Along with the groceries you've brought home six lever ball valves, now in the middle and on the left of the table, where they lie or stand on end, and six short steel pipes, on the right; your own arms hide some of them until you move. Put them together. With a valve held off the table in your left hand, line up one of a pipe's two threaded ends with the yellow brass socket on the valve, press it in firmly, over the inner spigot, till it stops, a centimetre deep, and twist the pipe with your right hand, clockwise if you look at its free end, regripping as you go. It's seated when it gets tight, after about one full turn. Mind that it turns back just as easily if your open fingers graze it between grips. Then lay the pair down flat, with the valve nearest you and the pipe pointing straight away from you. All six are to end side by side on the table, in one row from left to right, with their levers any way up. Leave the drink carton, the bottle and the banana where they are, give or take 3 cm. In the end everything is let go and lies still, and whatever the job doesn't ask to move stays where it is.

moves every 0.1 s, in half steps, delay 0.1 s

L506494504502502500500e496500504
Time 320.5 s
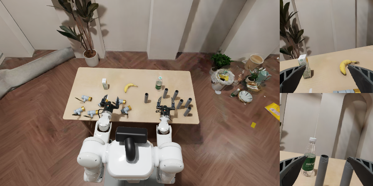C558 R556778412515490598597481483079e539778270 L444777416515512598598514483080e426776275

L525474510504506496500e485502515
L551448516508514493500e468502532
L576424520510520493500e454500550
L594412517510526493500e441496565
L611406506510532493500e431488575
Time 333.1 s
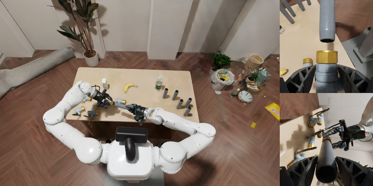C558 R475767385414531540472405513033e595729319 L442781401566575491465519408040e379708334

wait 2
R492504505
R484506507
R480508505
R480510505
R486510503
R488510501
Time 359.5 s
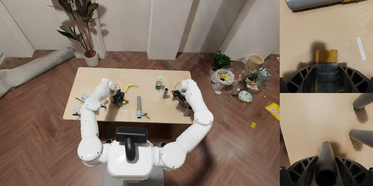C558 R587792408499600502516498599033e591709329 L461817423536593492480499402040e420720360

R447470488525480512490 L498462502504500498490
R441480482525476514490 L502464496504502494490
R440480480525476514490 L503466492503504492490
R439480483527476514490 L508466493503504492490
R440480480525474514490 L510466493503504492490
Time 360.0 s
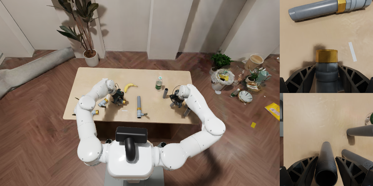C558 R572785405484596524497475597033e600708315 L462810421540591492478501403040e414714359

R440482480525476514490 L510466493505504490490
R441482482525476512490 L509466491503504490490
R440484478525476512490 L509466491503504492490
R438482481525476514490 L511464491503504492490
R440482478523476514490 L510464493505504490490
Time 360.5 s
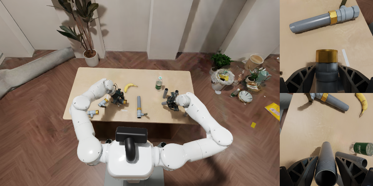C558 R556780401466585540480452585033e605709303 L464803417546588492474505404040e408710356

R440482480525476514490 L510464493505504490490
R438484481525476514490 L509466491503504492490
R438486479523478512490 L512464493503504492490
R438486479523476512490 L510464493505504490490
R438484479523476514490 L510464493505504490490
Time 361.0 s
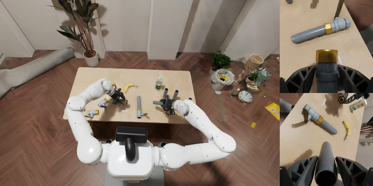C558 R540775397446569548469431565033e606710296 L466797413553585492470509405040e402707354

R440486478523476514490 L509466491503502492490
R438486477523476514490 L511464491503504492490
R436486477523476514490 L509464491505504490490
R436486477523476514490 L509464491505504490490
R436486477523476512490 L509466491503504490490
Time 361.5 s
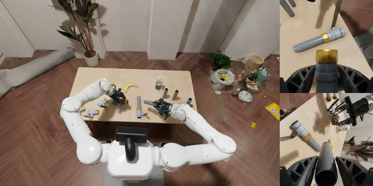C558 R524769393428549549467414539033e606711295 L468791409558581491467513406040e398705351

R434486477523474512490 L512464493503504490490
R436486479521476514490 L510466493503502492490
R449490484517482511490 L510470493503502492490
R459494485513486509490 L510472497504502494490
R475496490506492506490 L506480502
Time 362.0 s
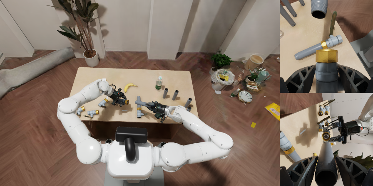C558 R511765389416533542471406516033e606713300 L470786406562578490465517408040e394704349

R480504498 L504480502502500496490
R476504504500498502490 L504482502502500496490
R474504504e493518517 L506480502504500496490
R480504504500498504490e495518512 L506482502504500496490
R482506501 L502484502502500496490
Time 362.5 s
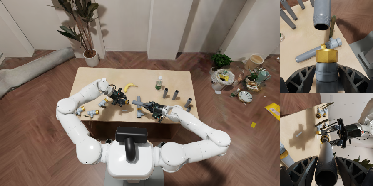C558 R506767389415532541471405514033e604715303 L471784405564576491465518408040e393703348

R482504501502498502490 L502484504
R480500504 L504484502502502496490
R484500503 L504482502
R490498501 L502486504
R494498498 L502488506
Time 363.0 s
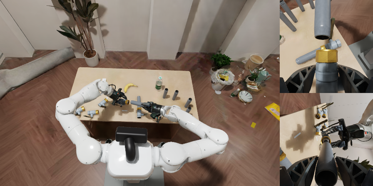C558 R504768390414532541471405513033e604717305 L471783405565576490464519409040e393703347

R496498500 L502488506
R496498498 L502488506
R496496498 L502488506
R494496498 L500492504
R496496500 L500496502
hold
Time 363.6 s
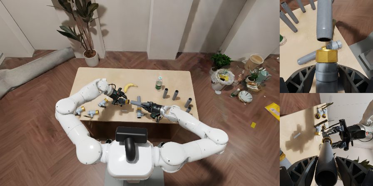C558 R503767390414531541472405513033e603717306 L472781405565575490464520409040e393703347

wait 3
R490502503500498500490
R482506503500496502490
R482506505
R486508505
R492506503
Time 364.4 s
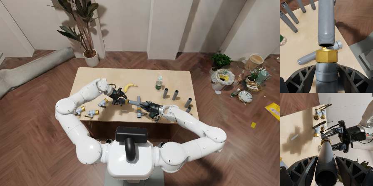C558 R500768391413530539473405512033e602718309 L472781405565575490464520409040e393703347

R494506502
R496504502
R496504502
R498504502
R498504502
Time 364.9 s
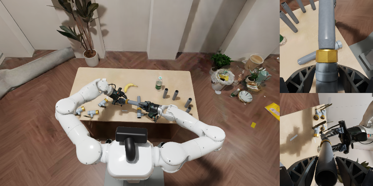C558 R499768391413530539473405512033e602718310 L472781405565575490464520409040e393703347

R498504502
R496506502
R496504502
R496504502
R492504505
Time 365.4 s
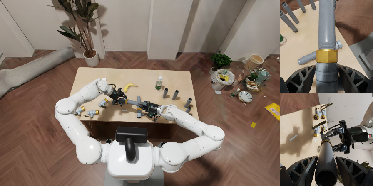C558 R498769392413530539473405513033e601719311 L472781406565575491464520409040e393703347

R488506507
R490506505
R488504505
R488504505
R488504505
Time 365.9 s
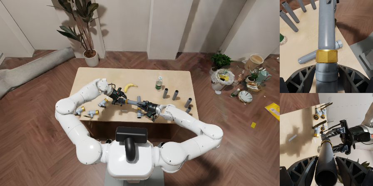C558 R495770393413530539473405513033e600720313 L471781406565576491465520408040e393703347

R492504503 L506500496
R494502500 L508498495
R496500498 L510498493
L510498493
L510498493
L510498493
L510496493
L510496493
L510498493
L510498493
L510496493
L510496493
L510498493
R500500498 L510498493
R502500496 L510496493
R502500498463512517490 L510498493
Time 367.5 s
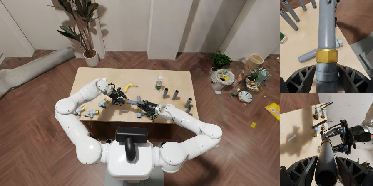C558 R495770393413530539473405513033e600720314 L470782406565576492465520408040e393703347

R500500498426524534490 L508498495
R498500500419526536490 L508498495
R498502500419528536490 L508498495
R498502498419528536490 L506498496
R498502498419526536490 L506498496
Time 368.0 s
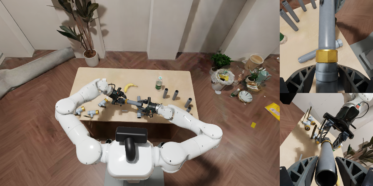C558 R495770393413530540515440578033e600720313 L471782406565576491465520408040e393703347

R498502498419526536490 L506498496
R498502498417528536490 L506498498
R498504498417526536490e498518496 L506498498
R498504498419526536490e498522494 L506498498
R496504496419528536490 L504498498
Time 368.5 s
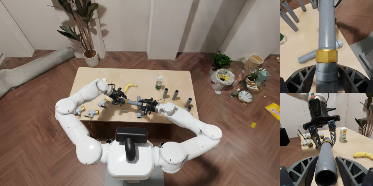C558 R495770394413530539546522586033e600722313 L471782406565576491465520408040e393703347

R496504496419528536490 L504498498
R496504496419526538490 L504496498
R496504496417526538490 L504496498
R496502496417528536490 L504496498
R494502496419528536490 L504498500
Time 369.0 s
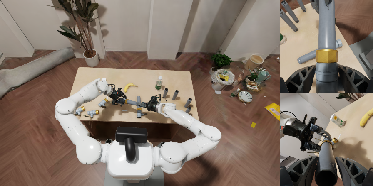C558 R495770394413531540540590517033e599725312 L471782406565576491465519409040e393703347

R496502496455514521529 L504498500
R496502496492500505529 L504496500
R498500498500500502519
L492500505
L494500504
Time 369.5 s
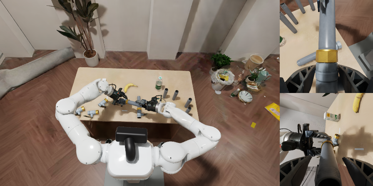C558 R494770393413530539534594505060e599726312 L472781405566575490464519409040e393703347

L494500504
L496500504
R502504500541486481500 L496500504
R502504500583470462500
R500496500593466459500
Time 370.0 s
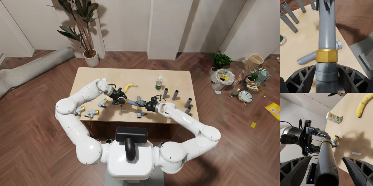C558 R495771393413530539545581538060e599726312 L472781405565575490464519409040e393703347

R500496500593468459500e502502494
R500496500593468459500e502504494
R500498498591468461500
R500498498591468459500
R500498498593468459500
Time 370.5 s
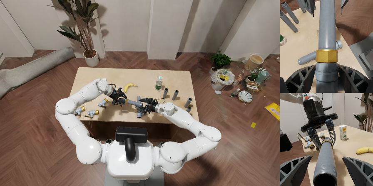C558 R495771393413531539540498592060e600725312 L472781406565575490464520409040e393703347

R500494500593468459500
R502498498593468459500
R500496498593466459500
R502498498591468459500
R500496500593468459500
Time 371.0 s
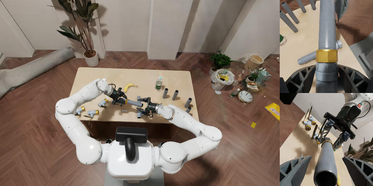C558 R495770393413530539490412547060e600724311 L472781406565575490464520409040e393703347

R500498498593468459500
R500498498593466459500e500512494
R500500498591468459500e500512494
R500502500550482478460
R500500498510496495460
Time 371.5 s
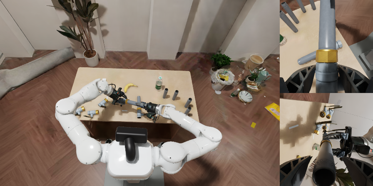C558 R495770393413530539459411478046e600725311 L472781406565575490464520409040e393703347

R500498500502500500472
R498498500500500500486
R498498500500500500486
R498498500500500500486
R496498502
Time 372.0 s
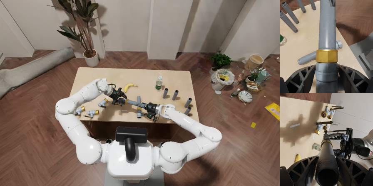C558 R495770393413531539459412478033e600725311 L471781406565575491464520409040e393703347

R492500503
R494500502461514519490
R496500502421528538490 L504500498
R498500500411530541490 L504500496
R498500500409530541490 L504500496
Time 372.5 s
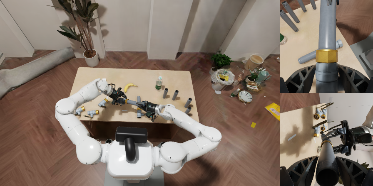C558 R495770394413530539480406528033e600725311 L471781406565575491465520409040e393703347

R498500500409530541490 L504500496
R498502500411532539490
R498502500411532539490
R496502500409530541490e496518496
R496504500409530541490e496520496
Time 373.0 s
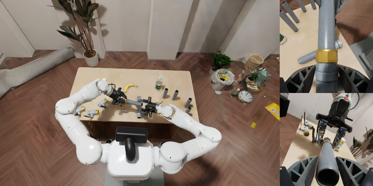C558 R495770394413530539532474591033e599727311 L471781406565575491465520409040e393703347

R496504498409532541490
R498504498409530541490
R498504498409530541490
R496504498409530541490
R496504496411530541490
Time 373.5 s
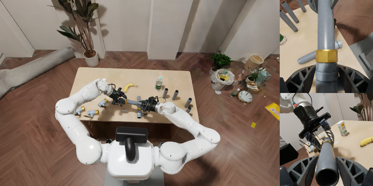C558 R495770394413530539549564560033e599730310 L471781406565575491465520409040e393703347

R494504496409530541490
R494502496409530541490
R494502496409530541490
R494502496409530541490
R494502496450516524529e496516494
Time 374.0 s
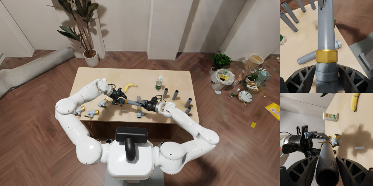C558 R495770394413530539525595481033e598732310 L471781405565575490464519409040e393703347

R494500496490502505528e496514494
R498502496498500500519 L498500504
L496500504
L496500504
L496500504
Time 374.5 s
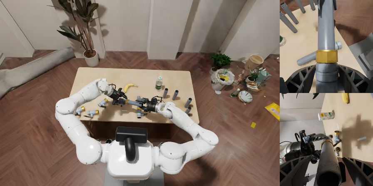C558 R494770394413530539522595476060e598734309 L472781405565575490464519409040e393703347

L496500504
hold
hold
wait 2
R521494490
R545486481
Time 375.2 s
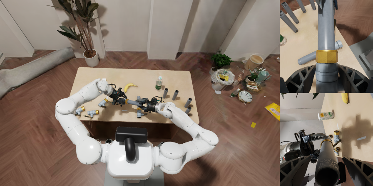C558 R495770393413530538522595476060e599732307 L472781406565575491464520409040e392703347

R556482478 L488510503498490500490
R554482478 L477518508496482502490
R554482478 L486522501492472503490
R554484478 L501524492490466503490
R547492488510500495493 L509522485490466503490
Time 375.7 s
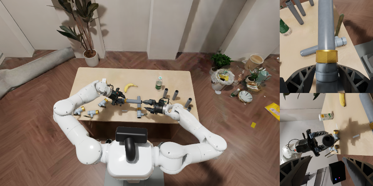C558 R509765387413530539522595476060e604725299 L469785407565576501483515403040e390703345

R540498497519498489493 L507522485490466503490
R534500499521496486500 L509520485490466503490
R534500501523496488500 L509522485490466503490
R536500503523498488500 L509520485490466503490
R538502503521498488500 L509518487492466503490
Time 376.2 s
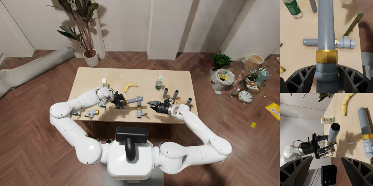C558 R518765387415531542533594496053e606720294 L470790406559579516517507402040e386705341

R536500503519496487500 L511518487492466503490
R538502501519494485500 L511518487490466503490
R536500501519490487500 L511518487490466503490
R538500503515488485500 L511518487492466503490
R537498505515486485500 L513520487492468503490
